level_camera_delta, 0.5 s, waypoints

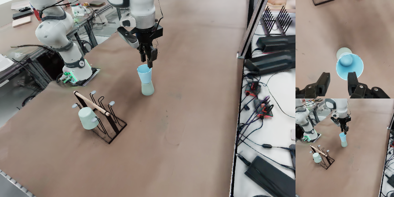R -57 423 615, -7 99 9, -58 -12 81, 34. Camera 648, -9 74 67, 99 12 0

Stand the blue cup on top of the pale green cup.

R500464500499500501529
